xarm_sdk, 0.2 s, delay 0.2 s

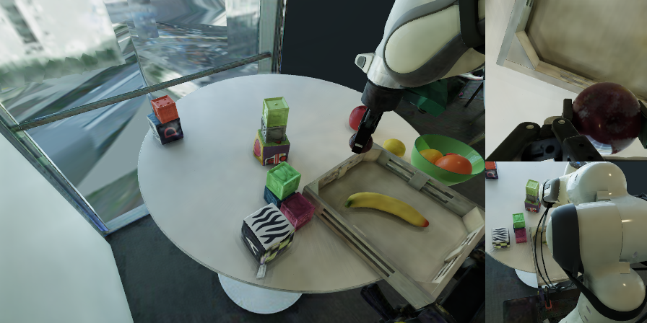R 530 -52 106, -3 3 -100, -39 92 3, 51. Camera 324 438 505, 58 -38 -72, -55 -83 -1
arm.set_servo_cartesian([529.8, -51.6, 106.0, 178.0, -0.8, -156.9])
arm.set_gripper_position(495)

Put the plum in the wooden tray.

arm.set_servo_cartesian([489.3, -30.7, 65.0, 179.8, -0.3, -172.7])
arm.set_gripper_position(106)
